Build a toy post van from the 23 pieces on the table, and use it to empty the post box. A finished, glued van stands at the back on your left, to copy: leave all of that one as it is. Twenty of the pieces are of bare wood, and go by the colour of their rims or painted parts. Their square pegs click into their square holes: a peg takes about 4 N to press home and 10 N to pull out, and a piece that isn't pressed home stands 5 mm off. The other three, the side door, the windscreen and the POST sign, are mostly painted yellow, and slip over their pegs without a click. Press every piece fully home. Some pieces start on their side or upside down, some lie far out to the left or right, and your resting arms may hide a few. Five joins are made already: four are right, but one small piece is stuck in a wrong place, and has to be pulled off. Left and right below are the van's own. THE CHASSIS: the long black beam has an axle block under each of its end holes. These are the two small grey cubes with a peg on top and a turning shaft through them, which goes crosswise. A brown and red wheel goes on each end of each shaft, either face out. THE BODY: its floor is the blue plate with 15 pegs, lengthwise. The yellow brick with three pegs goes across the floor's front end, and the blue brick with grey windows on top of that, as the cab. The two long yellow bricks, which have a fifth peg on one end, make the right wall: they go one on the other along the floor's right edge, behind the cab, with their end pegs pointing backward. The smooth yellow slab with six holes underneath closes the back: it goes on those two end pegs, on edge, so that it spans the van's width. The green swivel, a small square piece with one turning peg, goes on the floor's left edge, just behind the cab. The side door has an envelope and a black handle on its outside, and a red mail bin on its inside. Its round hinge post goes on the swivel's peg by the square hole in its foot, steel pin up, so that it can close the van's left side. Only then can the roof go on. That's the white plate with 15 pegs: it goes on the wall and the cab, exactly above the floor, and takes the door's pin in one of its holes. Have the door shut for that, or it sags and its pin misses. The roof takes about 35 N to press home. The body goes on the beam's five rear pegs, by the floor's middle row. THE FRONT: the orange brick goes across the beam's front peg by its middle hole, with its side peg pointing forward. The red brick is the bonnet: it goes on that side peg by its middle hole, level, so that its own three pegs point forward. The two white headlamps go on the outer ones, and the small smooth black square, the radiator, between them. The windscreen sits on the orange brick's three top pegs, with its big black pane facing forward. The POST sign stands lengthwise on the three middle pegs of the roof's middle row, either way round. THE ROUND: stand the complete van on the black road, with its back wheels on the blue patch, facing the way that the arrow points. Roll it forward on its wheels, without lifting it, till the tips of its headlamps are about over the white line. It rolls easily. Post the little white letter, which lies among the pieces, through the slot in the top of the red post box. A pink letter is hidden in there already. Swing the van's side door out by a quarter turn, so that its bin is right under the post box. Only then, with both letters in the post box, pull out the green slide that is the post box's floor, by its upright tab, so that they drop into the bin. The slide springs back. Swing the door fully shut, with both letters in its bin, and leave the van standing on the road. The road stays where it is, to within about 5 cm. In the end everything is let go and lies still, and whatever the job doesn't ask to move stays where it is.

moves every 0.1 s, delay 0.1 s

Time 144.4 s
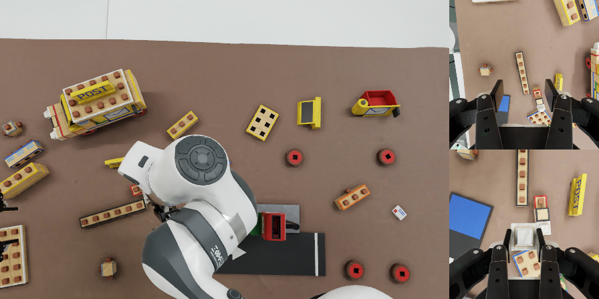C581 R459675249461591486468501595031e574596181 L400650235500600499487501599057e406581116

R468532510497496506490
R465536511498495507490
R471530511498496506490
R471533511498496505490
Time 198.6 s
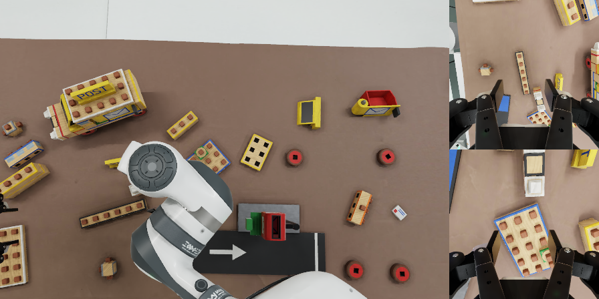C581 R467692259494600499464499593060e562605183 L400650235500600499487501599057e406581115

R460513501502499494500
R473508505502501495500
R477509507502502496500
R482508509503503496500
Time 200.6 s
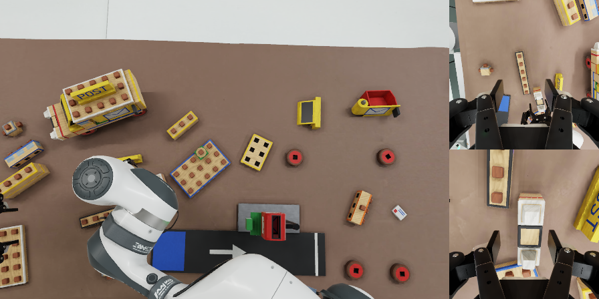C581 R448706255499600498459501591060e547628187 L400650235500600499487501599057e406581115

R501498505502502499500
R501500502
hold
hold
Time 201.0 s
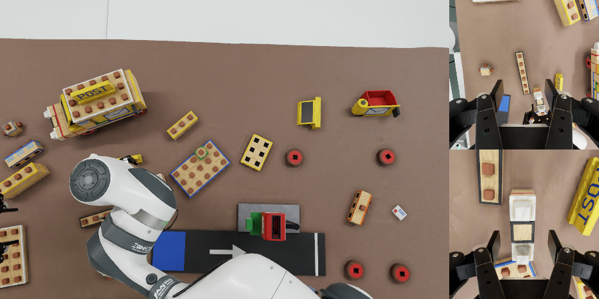C581 R448706257499600501462499592060e547628187 L400650235500600499487501599057e406581115

R502499499
R501499499
hold
hold
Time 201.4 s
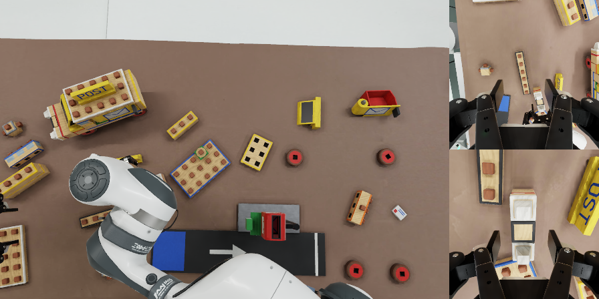C581 R448705257500600501462499592060e547629187 L400650235500600499487501599057e406581115

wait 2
R500505500
R500509501
R499513501
R499514501
R498511502
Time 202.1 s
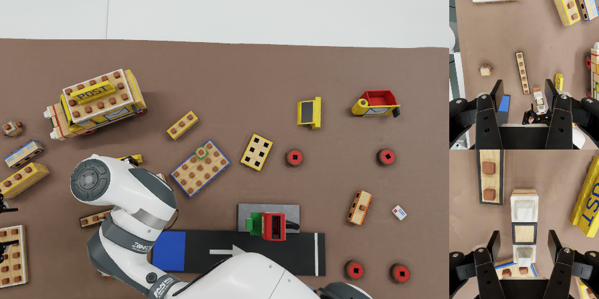C581 R449708256501600500462500592060e546629187 L400650235500600499487501599057e406581115

R497510503
R496509503
R496510503
R496510503
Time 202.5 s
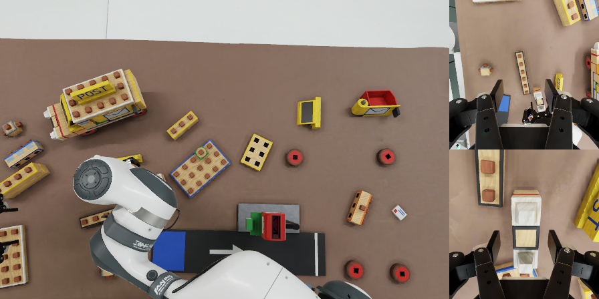C581 R449710256501600500462501592060e546630188 L400650235500600499487501599057e406581115

R496507503
R496505503
R497503503
R497502503
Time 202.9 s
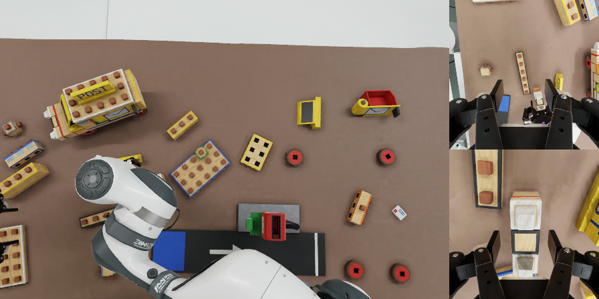C581 R449712256501600500462501592060e546631188 L400650235500600499487501599057e406581115

R497501503
R497501503
R498502502
R499502501
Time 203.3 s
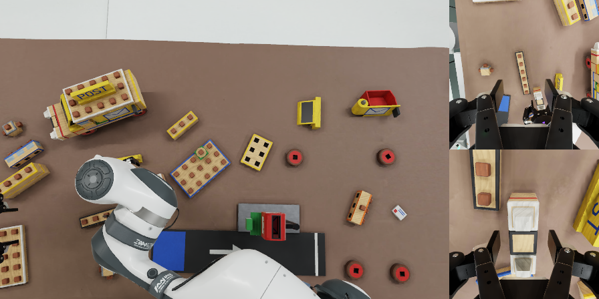C581 R448712257500600500461500592060e546631188 L400650235500600499487501599057e406581115

hold
hold
hold
hold
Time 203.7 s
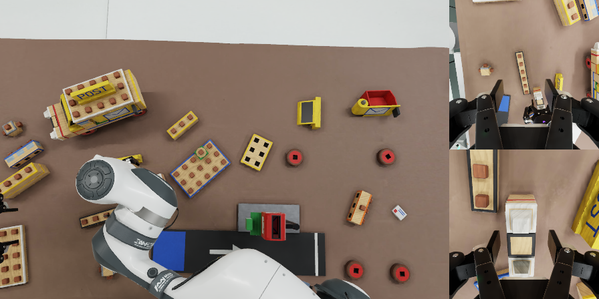C581 R448712257500600501461499592060e546632188 L400650235500600499487501599057e406581115

R501500500500500499460
R501499500500500499460
R501499500500500500460
R501499500500500500460
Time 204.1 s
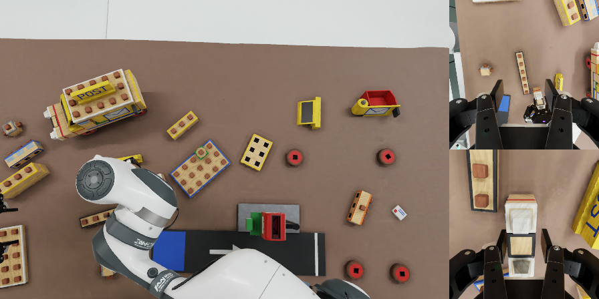C581 R448712257500600501461499592037e546632188 L400650235500600499487501599057e406581115

R501499500500500500468
R501499500500500500468
R501499500500500500468
hold
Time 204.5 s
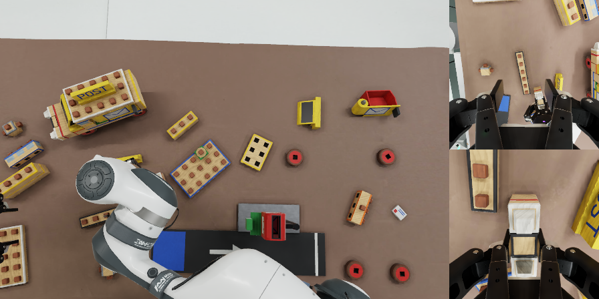C581 R448712257500600501461499592031e546631188 L400650235500600499487501599057e406581115

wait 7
R501490500
R501480500
R508466506
R515456512
R525457519
R530462524
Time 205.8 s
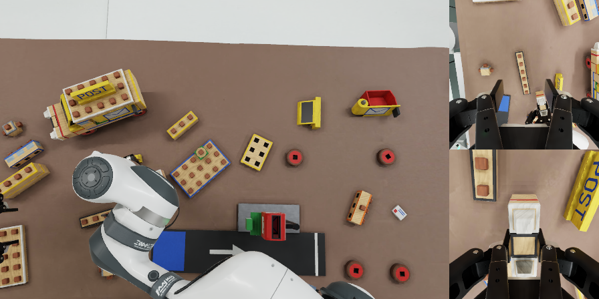C581 R450704259499600502463498593031e548628188 L400650235500600499487501599057e406581115

R532470525
R536479520498500500490
R539485513497502500490
R542487507497504500490
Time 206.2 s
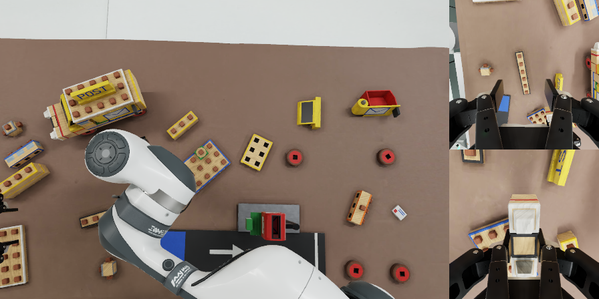C581 R460694269500600503465497593031e553623190 L400650235500600499487501599057e406581115

R529490501497502501490
R530491496497507502490
R533493493497512502490
R533495492497514503490
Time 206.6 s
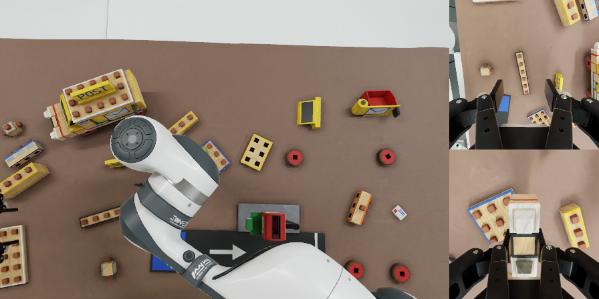C581 R472692273502600503470498595031e559614190 L400650235500600499487501599057e406581115

R539495491497518503490
R542495490498520503490
R532495489498516502490
R532496488498518502490
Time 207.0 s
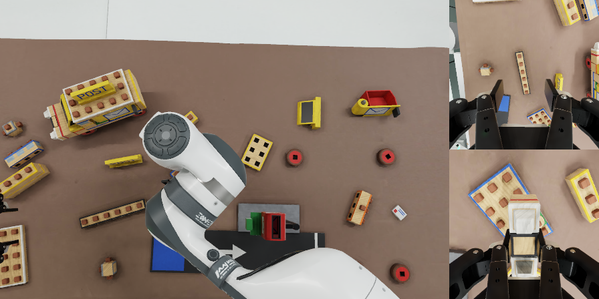C581 R484691273502600502488498599031e566606187 L400650235500600499487501599057e406581115

R532496487498521503490
R534497488498524503490
R537497488498525503490
R537497488499526503490
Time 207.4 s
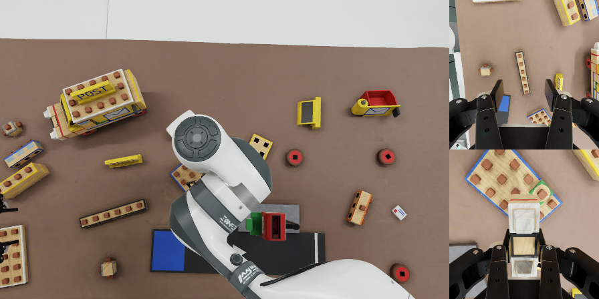C581 R496691272503600502510498600031e572598183 L400650235500600499487501599057e406581115

R535496488499526504490
R533496488499526504490
R531496488499526504490
R530495489499526504490
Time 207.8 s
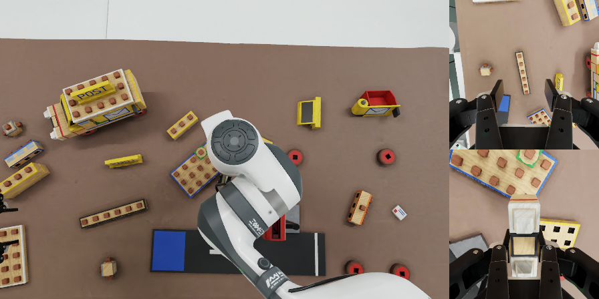C581 R511691270503600501539498592031e579592177 L400650235500600499487501599057e406581115

R529495490499526504490
R528495491500526503490
R527495492500526503490
R526495492500525504490
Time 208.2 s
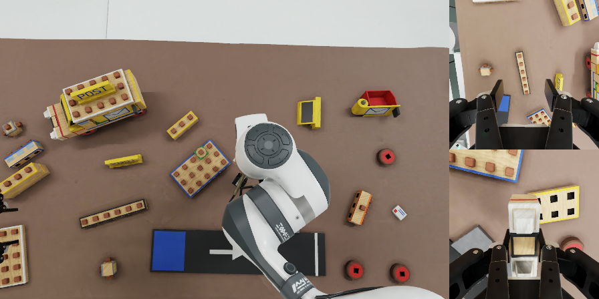C581 R522691268503600501560497580031e583588173 L400650235500600499487501599057e406581115

R526495492500525504490
R527495493500526504490
R527495493500526504490
R527494494500526504490
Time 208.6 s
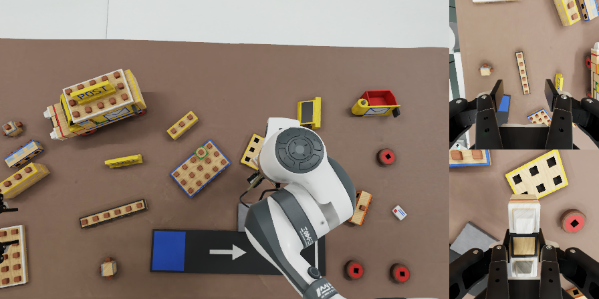C581 R533691267503600501580497561031e588585168 L400650235500600499487501599057e406581115

R527494494500526504490
R527494495500526504490
R527494495501526504490
R528494495501525504490
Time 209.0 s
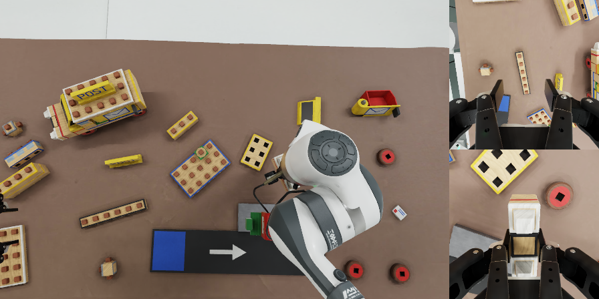C581 R547691265503600500594497533031e592582164 L400650235500600499487501599057e406581115

R529493495501525504490
R530493495501526504490
R531493496501526503490
R533493496501526503490
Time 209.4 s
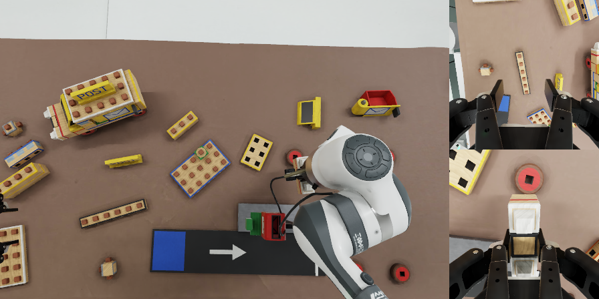C581 R558691263503600500599497510031e596580160 L400650235500600499487501599057e406581115

R535493497501525503490
R522492499501518503490
R523492498502517503490
R525492497502518503490
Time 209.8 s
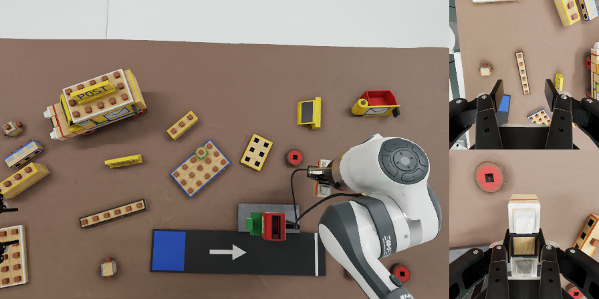C581 R571691261503600499599497484031e600579155 L400650235500600499487501599057e406581115

R523493498502515503490
R528492496502514503490
R531492494502514502490
R534492492502515502490
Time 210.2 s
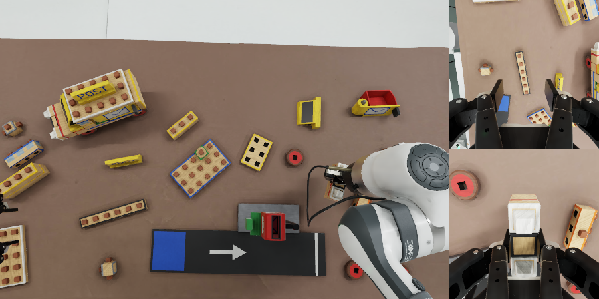C581 R582692258502600499595498468031e603578151 L400650235500600499487501599057e406581115

R534491486502511502490
R534491482502506501490
R534490478503502501490
R523490486
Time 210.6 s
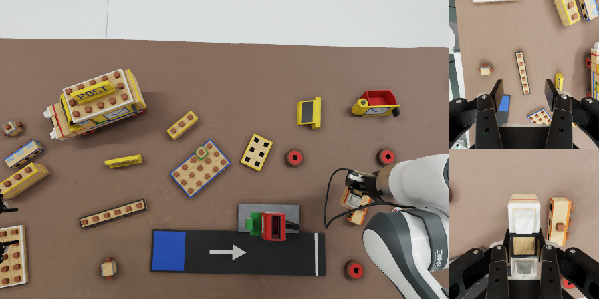C581 R593692252501600498590499457031e606577145 L400650235500600499487501599057e406581115

R520492483503498500490
R518495482503497500490
R518497481503497500490
R515496487503497500490
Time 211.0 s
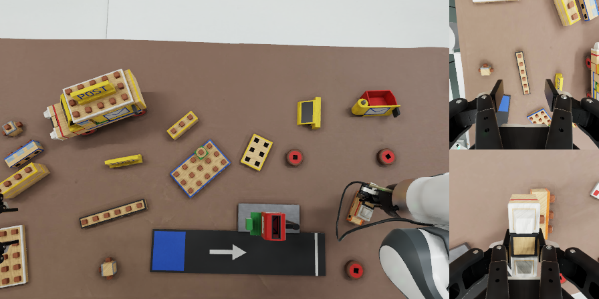C581 R599693246500600498590499456031e608577139 L400650235500600499487501599057e406581115

R512499492503497499490
R509501498503496499490
R507503501503496499490
R507503503502497499490
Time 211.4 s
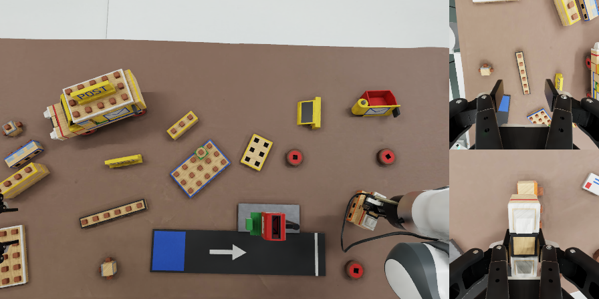C581 R602695240500600499590500457031e610577134 L400650235500600499487501599057e406581115

R506500505502497499490
R505499508502497499490
R505499510502497499490
R505500511502497499490
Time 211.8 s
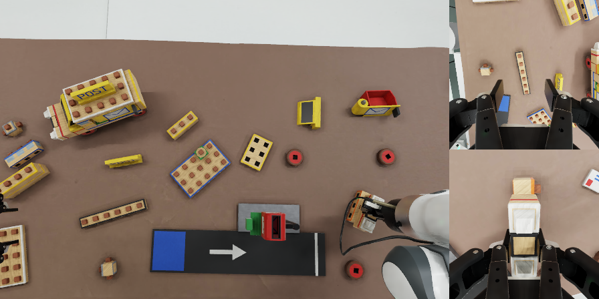C581 R602698238500600499590500457031e610577134 L400650235500600499487501599057e406581115

R505501512502497499490
R505500512502497499490
R505498513502497499490
R504497513502497499490
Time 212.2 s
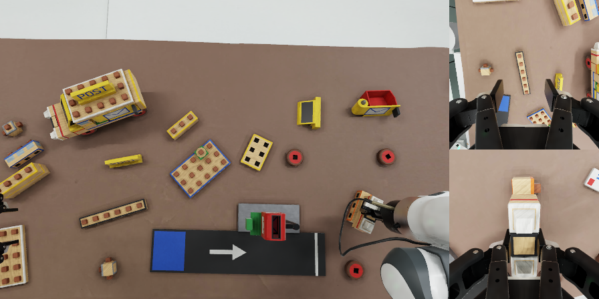C581 R602700238500600499590500456031e610577134 L400650235500600499487501599057e406581115

R504496514502497499490
R505495514501497499490
R505495513501497499490
R504495513501497499490
